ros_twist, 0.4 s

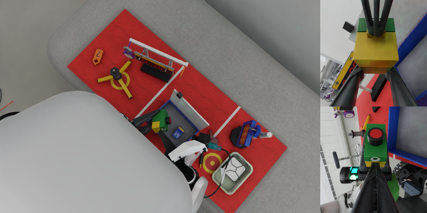R 195 0 140, 23 82 -52, -6 -52 -85, 0. L 219 43 112, 97 -23 7, -6 -52 -85, 28. Camera 168 -14 795, 11 11 -99, 69 -72 0

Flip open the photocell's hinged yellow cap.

right_twist: {linear: {x: -0.041, y: 0.012, z: -0.003}, angular: {x: 0.00, y: 0.00, z: 0.00}}
right_gripper: {position: 0.000}
left_twist: {linear: {x: 0.000, y: 0.001, z: -0.001}, angular: {x: 0.00, y: 0.00, z: 0.00}}
left_gripper: {position: 0.000}
